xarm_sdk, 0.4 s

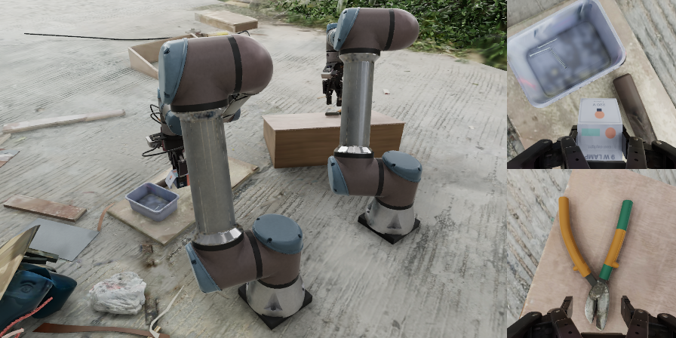R 521 -530 160, -23 13 -96, -95 18 25, 64. L 549 208 80, 0 0 -100, 99 -17 0, 52. Camera -504 709 845, 66 -52 -54, -61 -79 1
right.set_servo_cartesian([520.7, -530.1, 160.1, 165.3, 5.0, -102.1])
right.set_gripper_position(618)
left.set_servo_cartesian([548.7, 208.0, 80.2, 179.9, -0.1, 80.2])
left.set_gripper_position(507)

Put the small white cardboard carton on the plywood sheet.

right.set_servo_cartesian([514.8, -524.2, 145.5, 165.5, 5.6, -100.4])
right.set_gripper_position(619)
left.set_servo_cartesian([549.6, 210.1, 62.4, 180.0, -0.1, 80.2])
left.set_gripper_position(124)
